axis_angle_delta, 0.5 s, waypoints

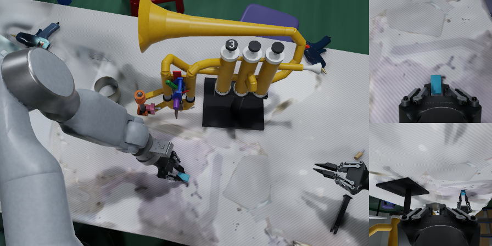R 437 -262 157, 25 84 -48, -96 28 -1, 13. L 365 122 16, -5 -50 -87, -100 9 0, 22. Camera 95 58 1046, 41 9 -91, 21 -98 0

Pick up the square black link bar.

right position: 0.0 0.0 0.0; gripper: 1.4
left position: 0.0 0.0 0.0; gripper: 3.4
